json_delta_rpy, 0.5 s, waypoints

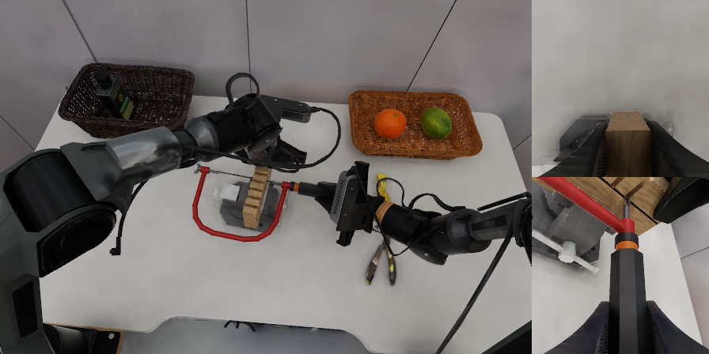R 320 -122 99, 56 69 -46, 70 -10 70, 24. L 378 0 121, 34 -4 -94, -15 -99 -1, 26. Camera -1 -30 699, 50 4 -86, 8 -100 0

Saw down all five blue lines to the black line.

{"right": {"position": {"x": -13.4, "y": -61.7, "z": -0.8}, "rotation": {"roll": -0.5, "pitch": 0.5, "yaw": 0.2}, "grip": 0.00}, "left": {"position": {"x": -0.4, "y": 0.1, "z": 0.0}, "rotation": {"roll": 0.0, "pitch": 0.0, "yaw": -0.1}, "grip": 0.00}}
